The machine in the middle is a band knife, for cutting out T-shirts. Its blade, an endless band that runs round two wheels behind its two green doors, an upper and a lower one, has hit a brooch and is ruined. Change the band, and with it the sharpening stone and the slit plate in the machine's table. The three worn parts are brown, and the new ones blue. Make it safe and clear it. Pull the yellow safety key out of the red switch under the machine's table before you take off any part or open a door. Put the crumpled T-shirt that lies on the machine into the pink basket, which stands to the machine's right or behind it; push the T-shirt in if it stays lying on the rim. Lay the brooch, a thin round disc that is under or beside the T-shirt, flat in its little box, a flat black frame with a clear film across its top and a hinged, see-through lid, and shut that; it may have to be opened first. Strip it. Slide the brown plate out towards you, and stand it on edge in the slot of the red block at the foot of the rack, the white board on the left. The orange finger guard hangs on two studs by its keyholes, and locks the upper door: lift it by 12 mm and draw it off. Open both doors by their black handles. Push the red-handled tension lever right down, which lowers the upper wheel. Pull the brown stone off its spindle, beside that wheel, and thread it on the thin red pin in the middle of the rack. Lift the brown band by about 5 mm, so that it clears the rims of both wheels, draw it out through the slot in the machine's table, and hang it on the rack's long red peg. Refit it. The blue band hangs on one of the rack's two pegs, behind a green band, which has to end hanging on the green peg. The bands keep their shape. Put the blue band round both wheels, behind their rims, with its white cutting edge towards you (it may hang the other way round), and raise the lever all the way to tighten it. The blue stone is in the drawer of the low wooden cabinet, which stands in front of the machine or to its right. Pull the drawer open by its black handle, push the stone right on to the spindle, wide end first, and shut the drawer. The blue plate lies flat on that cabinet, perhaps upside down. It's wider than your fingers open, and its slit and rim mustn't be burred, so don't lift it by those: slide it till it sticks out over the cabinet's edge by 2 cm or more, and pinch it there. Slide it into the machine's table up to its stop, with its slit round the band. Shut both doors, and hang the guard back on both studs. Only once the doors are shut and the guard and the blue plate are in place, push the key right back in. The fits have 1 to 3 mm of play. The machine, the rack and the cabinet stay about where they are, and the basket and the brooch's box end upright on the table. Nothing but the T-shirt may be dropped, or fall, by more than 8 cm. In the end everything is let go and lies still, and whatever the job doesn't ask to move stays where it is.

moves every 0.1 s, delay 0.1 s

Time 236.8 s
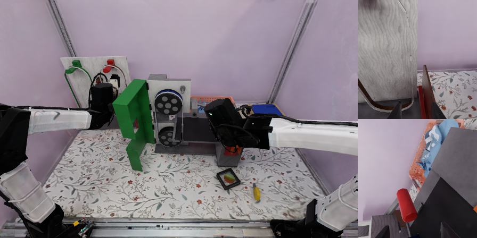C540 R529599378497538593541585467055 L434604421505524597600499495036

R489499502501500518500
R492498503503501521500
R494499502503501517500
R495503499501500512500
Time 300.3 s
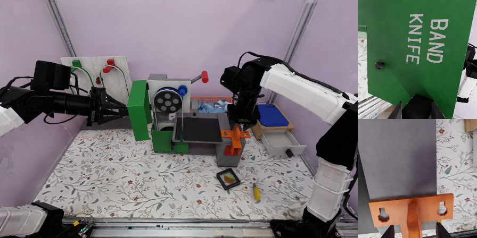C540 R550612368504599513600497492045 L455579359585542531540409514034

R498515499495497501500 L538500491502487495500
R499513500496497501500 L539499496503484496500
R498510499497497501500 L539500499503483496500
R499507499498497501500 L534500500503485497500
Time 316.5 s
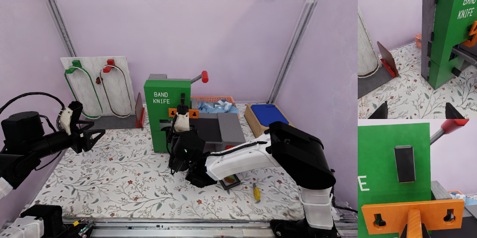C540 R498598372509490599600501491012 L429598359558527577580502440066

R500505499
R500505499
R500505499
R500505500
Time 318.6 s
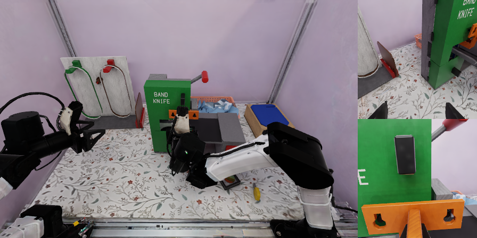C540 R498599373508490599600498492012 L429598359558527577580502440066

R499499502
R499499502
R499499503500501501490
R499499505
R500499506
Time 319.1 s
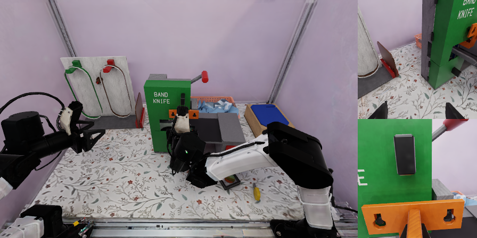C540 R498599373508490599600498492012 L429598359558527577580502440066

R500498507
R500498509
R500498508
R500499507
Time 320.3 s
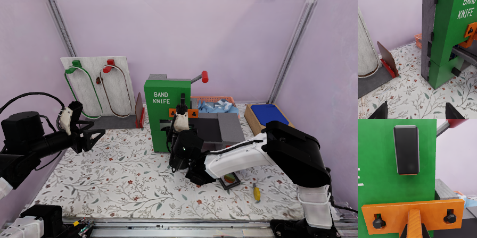C540 R498600375509491599600497491012 L429598359558527577580502440066

R500497500
R501496500
R501496500
R500498499500500501490
R500500498
R500502498500499500490
R500503498
R500505498
R500506498
R500508498499499499490
R500509498
R500511498
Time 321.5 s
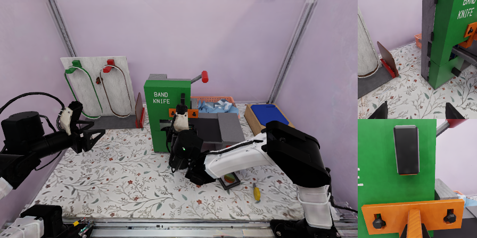C540 R498600375509491599600498491012 L429598359558527577580502440066

R500512498
R500512498499499497490
R500512498499499496490
R500512498499499496490
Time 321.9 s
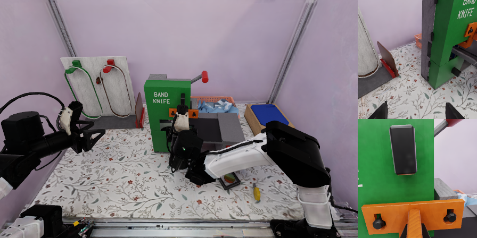C540 R498600375509491599600500491012 L429598359558527577580502440066

R500511498499499496490
R500511498499499495490
R500511498499499495490
R500511498498499495490
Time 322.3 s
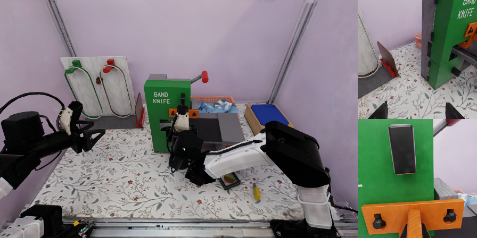C540 R498600375509491599600501491012 L429598359558527577580502440066

R500509498498499496490
R499505498499500497490
R499504498499500497490
R500504499499500497490
R500504499
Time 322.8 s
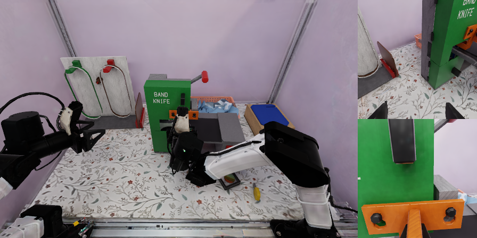C540 R498602375509491599600499491012 L429598359558527577580502440066

R501504500
R500504500
R501504500
R500504500
R500504500
R501504500
R501504500
R501503500
R501503500
R501503500
R501503500
R501503500
R501503500
R501503500
R501503500
R500503500
R501503500
R500502500
R500500501500500500490
R500500501500500500537
R500501501500500500537
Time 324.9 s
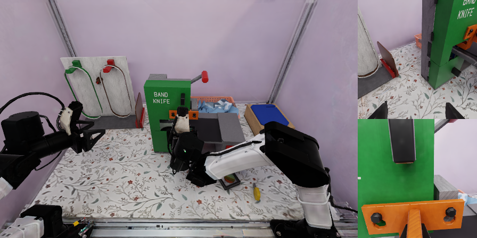C540 R498602375508491599600498492013 L429598359558527577580502440066

R500500500500500500532
R499487500503500507500
R499481500504500509500
R499481500504500510500
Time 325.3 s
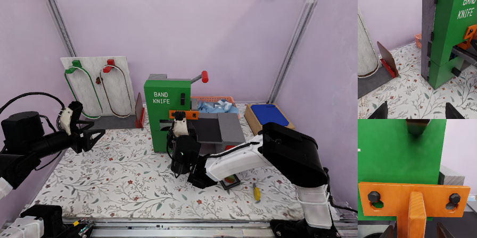C540 R499607375507494600599489492047 L429598359558527577580502440066

R499482500504500509500
R497486487503500508500
R497493473502500505500
R498501460
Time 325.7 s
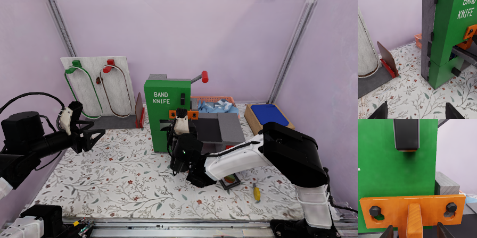C540 R499603375509491599600496491047 L429598359558527577580502440066

R498507452499500501500
R517510465498499499510
R535510483497499497510
R549507497498498496507
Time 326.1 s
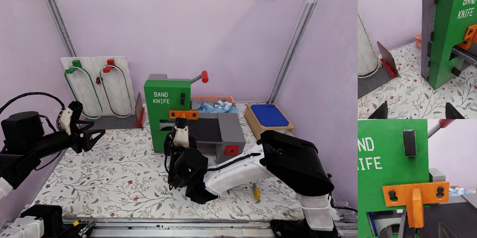C540 R496602363507491599600501493050 L429598359558527577580502440066

R553491510499497501500
R548484518501495505500
R542489523501493503500
R527498518500492501500
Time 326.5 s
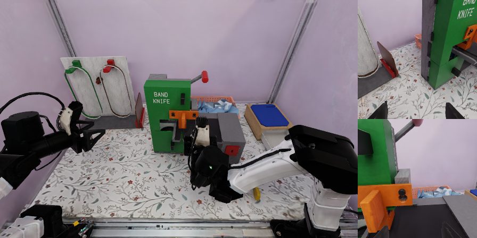C540 R512603363507492599600498493057 L429598359558527577580502440066

R524503517499491499506
R525504517498490500506
R533504521498489500500
R528502517498491501500
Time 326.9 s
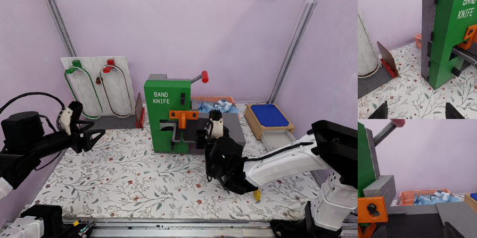C540 R524601370503492600600499497063 L429598359558527577580502440066

R526504516497491501500
R525508514496490500500
R532513516495489499500
R529511513495492500500
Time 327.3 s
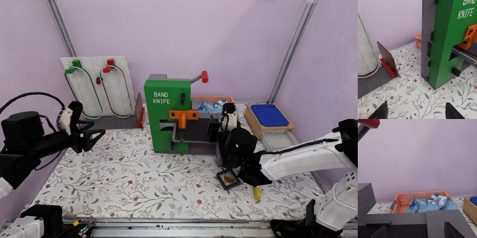C540 R534600376499493600600501501063 L429598359558527577580502440066

R527510511495491501505
R526513509494490501505
R534518511492490500500
R529516508493492500500
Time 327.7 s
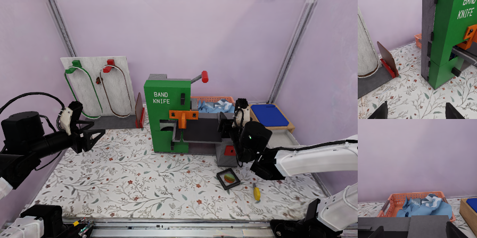C540 R545601381496496600600502504067 L429598359558527577580502440066

R527517505493491501500
R525521502492490501500
R534525503490490500500
R529520502492493501500
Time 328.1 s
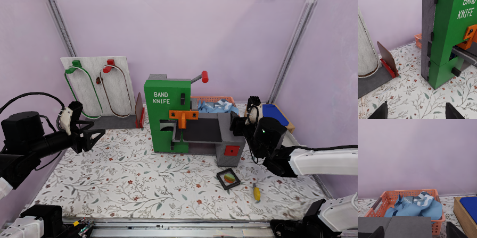C540 R556603385493500600600502507067 L429598359558527577580502440066

R526519499491492501505
R524523496490491501505
R533528495488491500500
R529524495490493500500
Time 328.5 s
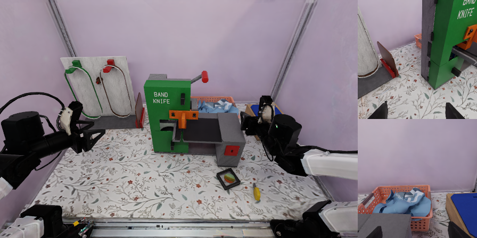C540 R568605387490506599599503510072 L429598359558527577580502440066

R524526492489492500500
R522528489488491500500
R530532487486492500500
R526527488489494500500
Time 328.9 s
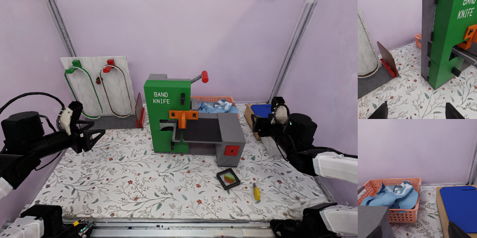C540 R577609387488512599599504512072 L429598359558527577580502440066

R522528486488493499500
R520531483487492499500
R527533481485493498500
R523528482488494499500
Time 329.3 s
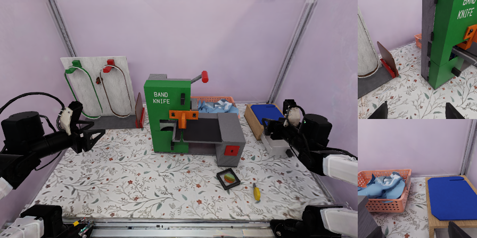C540 R589613385488520597599504511072 L429598359558527577580502440066

R518530480486493499500
R516532479485493499500
R523532476484494498500
R519524480488495499500
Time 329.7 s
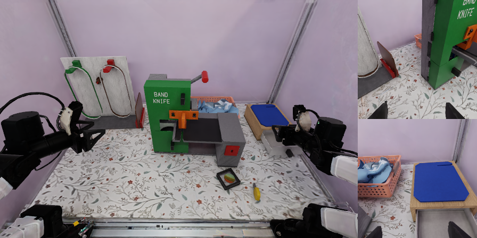C540 R601621380489533594599504510072 L429598359558527577580502440066

R515524481487495498500
R513524481487495497500
R518527480485496496500
R519534481484501495500
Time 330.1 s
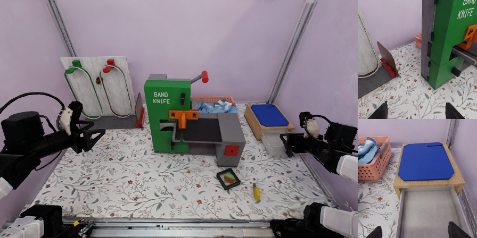C540 R609628374491545589600502509072 L429598359558527577580502440066

R513539483485503495500
R504529488490502496500
R502520491494501498500
R499524492495500499500
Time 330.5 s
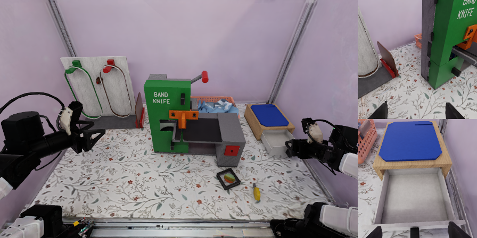C540 R615634371497554584600498505072 L429598359558527577580502440066

R497529493496500501500
R497535493497500501500
R499534495
R500528498
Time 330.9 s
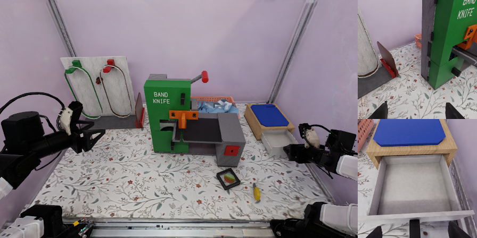C540 R615642369497559581600499505072 L429598359558527577580502440066

R501524500
R500515501503500498500
R500507500503500498500
R499500506503500498500
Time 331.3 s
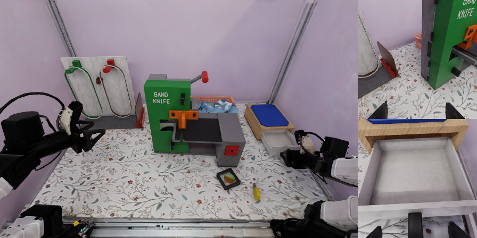C540 R614650369496560580600499505072 L429598359558527577580502440066

R498500510
R497502517
R496501524
R499495534
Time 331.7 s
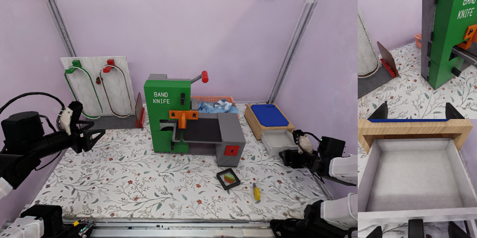C540 R614652371497560580600498506072 L429598359558527577580502440066

R501490542504501500500
R501489546505501500500
R501488545505502501500
R501488535505502501500
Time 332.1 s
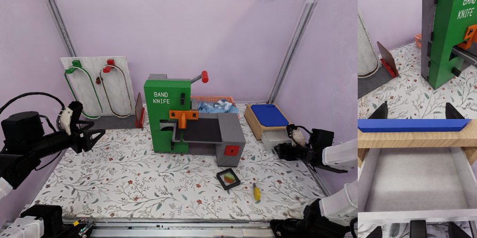C540 R613653380496562579600498507072 L429598359558527577580502440066

R501489529505502500500
R501489526505502500500
R500490526505502500500
R500490521505502501500
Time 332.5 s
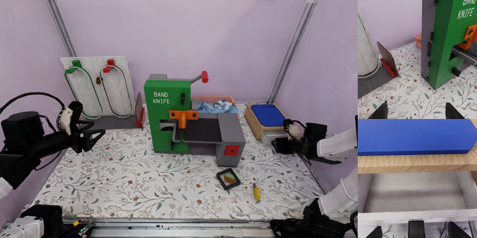C540 R614652389496561579600498506072 L429598359558527577580502440066

R500490518505501501500
R500490516505501501500
R499490517505501500500
R499490518505501500500
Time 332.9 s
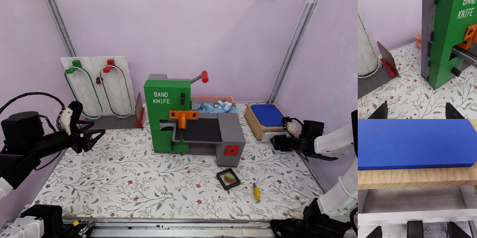C540 R614652392497561579600498506072 L429598359558527577580502440066

R498490518504501500500
R499490518504501501500
R499490515504500501500
R498491511504500501500
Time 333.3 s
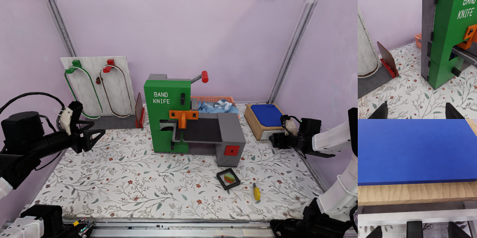C540 R614652396498560580600497505072 L429598359558527577580502440066

R498492508503500501500
R498493507503500501500
R498493507503500501500
R497493506503500501500
R497494506503500501500
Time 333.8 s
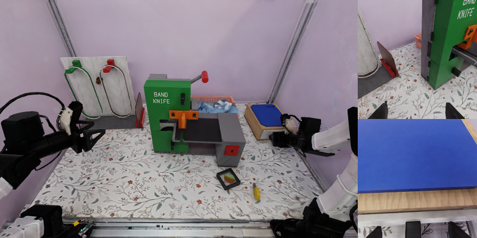C540 R614651397498560580600497505072 L429598359558527577580502440066

R498494505
R499495504
R499496503
R499496503
